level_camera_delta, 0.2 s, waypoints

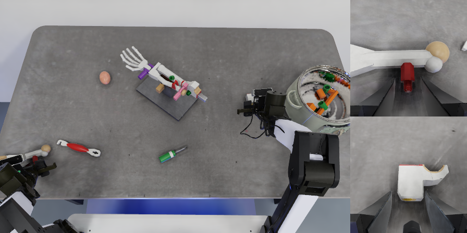R 321 909 492, -9 71 70, 99 1 12, 39. L -466 904 244, -24 71 66, 94 1 33, 30. Camera 928, 2 90 43, 100 -2 0

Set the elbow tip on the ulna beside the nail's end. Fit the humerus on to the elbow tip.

R501502506501501500501 L497502505501499501501
